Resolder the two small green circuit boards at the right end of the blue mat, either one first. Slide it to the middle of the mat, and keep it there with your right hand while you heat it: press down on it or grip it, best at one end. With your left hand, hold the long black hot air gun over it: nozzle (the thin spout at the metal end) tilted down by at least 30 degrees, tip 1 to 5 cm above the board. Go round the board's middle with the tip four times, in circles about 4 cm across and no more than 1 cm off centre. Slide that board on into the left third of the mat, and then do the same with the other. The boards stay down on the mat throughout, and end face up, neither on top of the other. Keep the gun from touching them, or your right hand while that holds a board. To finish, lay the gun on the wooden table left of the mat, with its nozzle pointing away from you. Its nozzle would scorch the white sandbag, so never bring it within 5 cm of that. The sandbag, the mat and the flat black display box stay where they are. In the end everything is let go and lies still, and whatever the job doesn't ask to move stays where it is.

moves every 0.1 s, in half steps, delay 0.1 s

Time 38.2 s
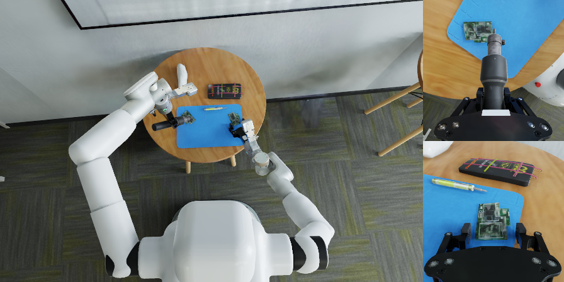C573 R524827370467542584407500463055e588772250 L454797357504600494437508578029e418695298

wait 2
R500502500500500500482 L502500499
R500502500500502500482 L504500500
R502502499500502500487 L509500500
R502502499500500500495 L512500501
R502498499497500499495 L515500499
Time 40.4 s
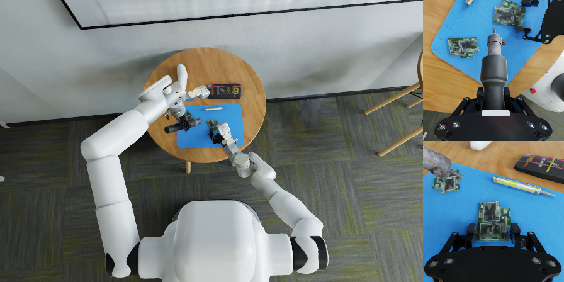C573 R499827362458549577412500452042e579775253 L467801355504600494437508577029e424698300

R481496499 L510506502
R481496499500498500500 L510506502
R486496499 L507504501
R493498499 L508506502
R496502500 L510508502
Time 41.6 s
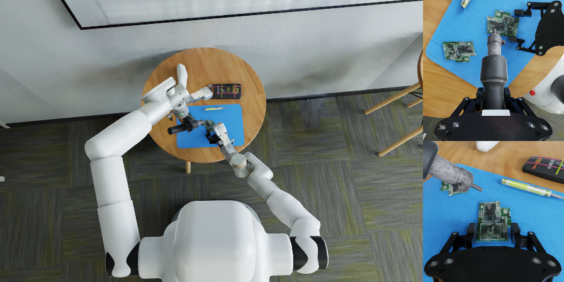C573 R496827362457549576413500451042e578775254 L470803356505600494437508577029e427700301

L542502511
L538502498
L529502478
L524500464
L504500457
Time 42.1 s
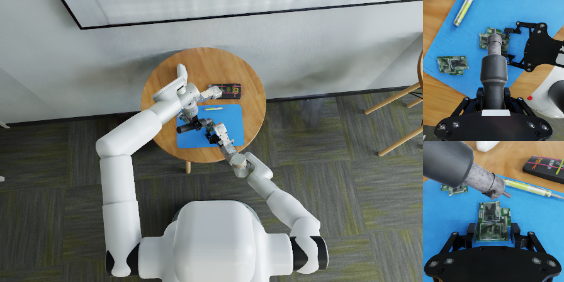C573 R496827362457548576413500451042e578775254 L479804354504600495436507577029e431701302

L492498459e470472491
L472498472e472468490
L458500484
L454502504
L462502518
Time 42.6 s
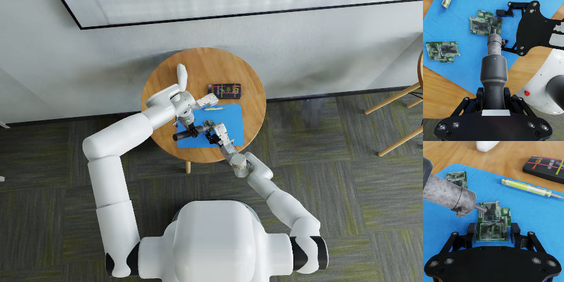C573 R496827362457548576413500451042e578775254 L474803348505600494437508577029e425697300

L478500535
L487498543
L510500540
L521502536
L534502518
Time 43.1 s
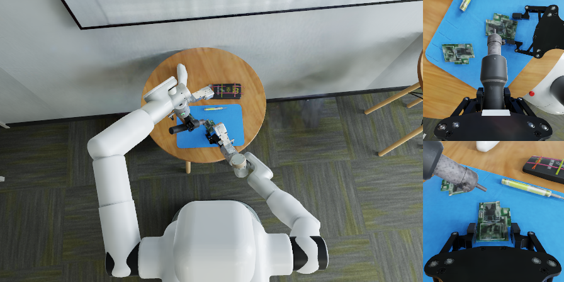C573 R496827362457548576413500451042e578775254 L471803356505600494437508577029e429698301

L539502504
L536502483
L530500471
L510500459
L495500457
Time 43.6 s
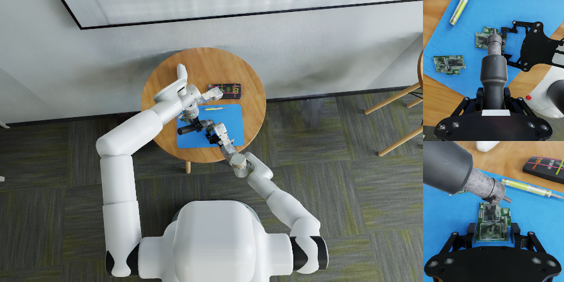C573 R496827362457548576413500451042e578775254 L479803354504600494437507577029e432700302

L475500466
L466498475
L461498498
L461500512
L472500528
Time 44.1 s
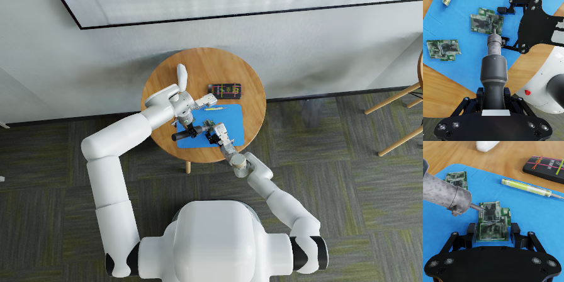C573 R496827362457548576413500451042e578775254 L472803349505600494437508578029e425698300

L480500543
L503500544
L518502538
L533502523
L538502512
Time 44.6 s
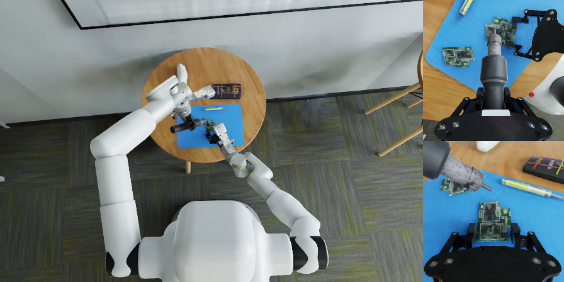C573 R496827362457548576413500451042e578775254 L473803357505600494437508577029e430699301

L535502488
L532500474
L515502460
L503500458
L481500465
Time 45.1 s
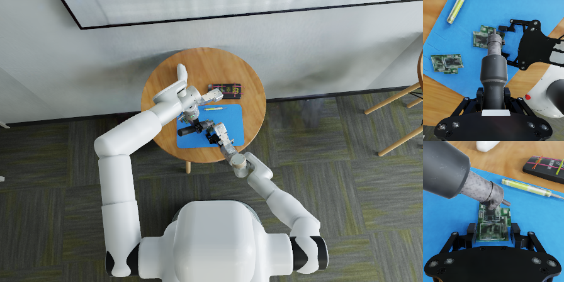C573 R496827362457548576413500451042e578775254 L479804353504600495437507577029e431699302

L471498470
L463498490
L462498505
L468500524e502490499
L475500538
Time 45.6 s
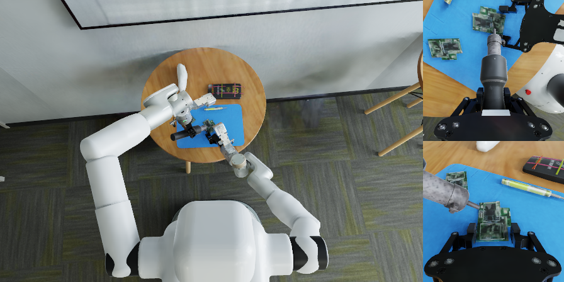C573 R496827362457548576413500451042e578775254 L472803349505600494437508577029e424698300

L495500546
L511500542
L530502527
L536502517
L536502495e511514503
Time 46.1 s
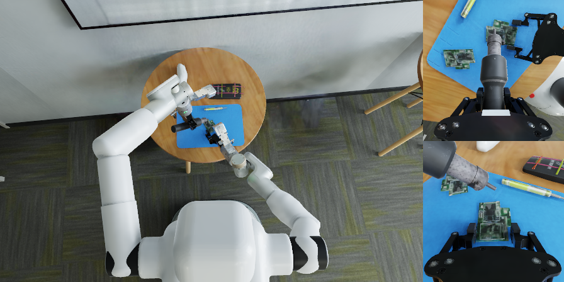C573 R496827362457548576413500451042e578775254 L475803358504600494437507577029e431699302

L534502479e497508499
R500500500497500499500 L524502464
R500498500 L511502456
L486500460
L475498466
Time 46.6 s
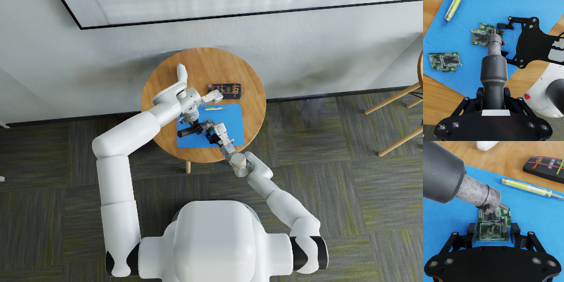C573 R496827362458549576413500451042e578775254 L478804350504600494437507577029e429699301

L463498486e473476492
L463498499e483478493
L461500521
L470500532
L488500538
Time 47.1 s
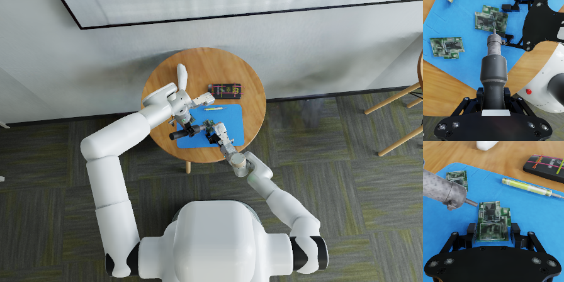C573 R496827362458550576413500451042e578775254 L470803351505600494437508577029e425697300

L502502533
L510502527
L504502516
L506502511
L510502506
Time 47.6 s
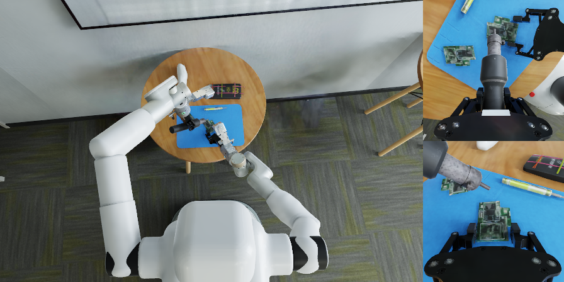C573 R496827362458550576413500451042e578775254 L471803357505600494437508577029e430699301

L514502506e505514502
L514502506e505514502
L518500504
L512500505
L506500503
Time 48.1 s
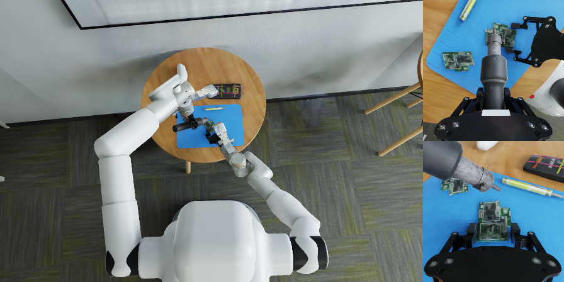C573 R496827362458550576413500451042e578775254 L475803358505600494437507577029e432700302

hold
hold
hold
R500498500496500497500 L483496498504496498490
R500498500494500497500 L464492496505492497490
R486496496494496497500 L444488493507486492490
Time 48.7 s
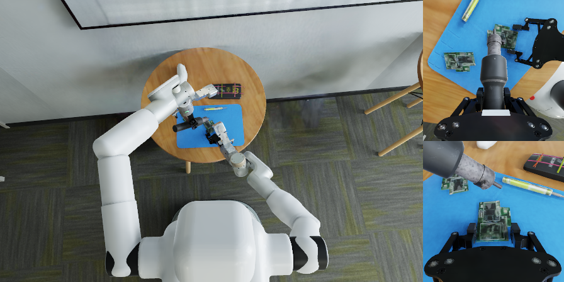C573 R496827362458551575413500451042e577775255 L473803358505600496435506576029e429700301

R475496491496494497500 L437486493510484488490
R475496491497494499500 L451488492507488492490
R462496484497492499500 L462496493510482490490
R448498478497488499500 L460502494516476487490
R435498471497484499500 L453510493516472487490e423506457
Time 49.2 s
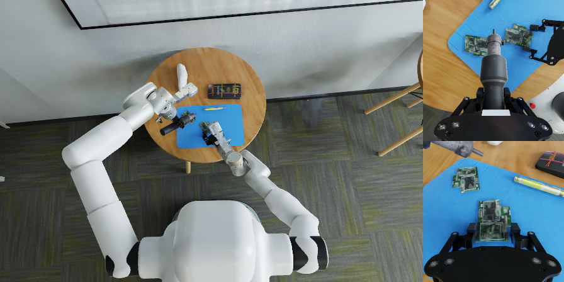C573 R490827359455554571415500447042e576775256 L459801358513599507425505566029e410699295

R441498475499486498500 L470516491516472487490e438512460
R444498475499486498500 L477520494517472489490
R444500475499486498500 L479522495517472489490
R458498484499490498500 L486522496519472490490
R468500487499494498500 L488522499520472491490
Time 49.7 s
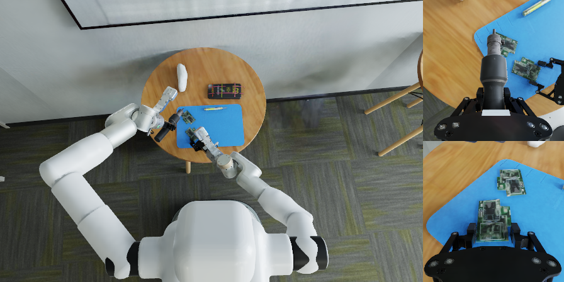C573 R476827352447556564422499437042e572775258 L450805358517595528410504544029e395703285

R486502494499496498514 L490524498519472492490
R495504498499498498509 L490522503518472495490
R501502502500500500505 L491524505519472497490
L493524508520472496490
R502486499 L494528510519472497490
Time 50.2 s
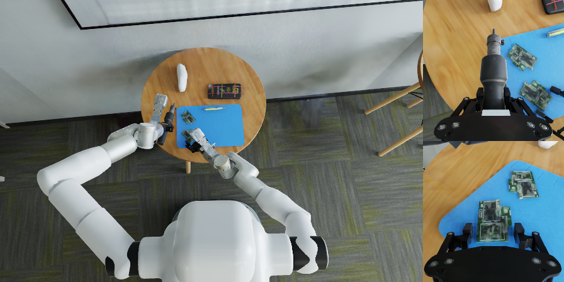C573 R473827351446556563424499435051e571775259 L447811361511586549402501519029e391710281

R504470498 L493530513518470500490
R515452485 L495540516518474500490
R524450473 L492546515514480501490e520554508
R521466475 L491536509508486502490e515542503
R517474477 L498530505504492500490
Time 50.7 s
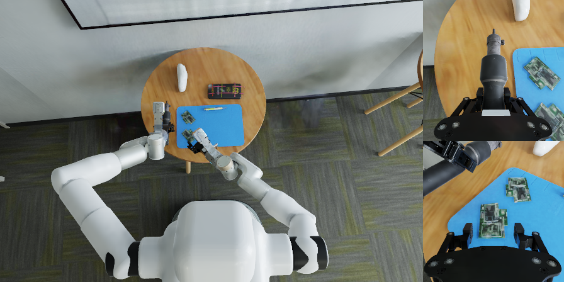C573 R476819348446556563424500435051e575775257 L444819365498578563400499497029e394720283

R519480476 L499526507
R520482478 L496526505
R516486483 L495520503
R511488487 L496516502502498499490
R507492492 L499510503
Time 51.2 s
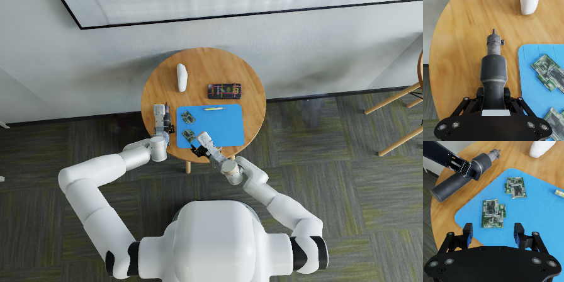C573 R480814343446556563424500435051e580775253 L443825366496577564400500495029e397725283

R507494492
R509492491
R509492491
R509490491
R507494492
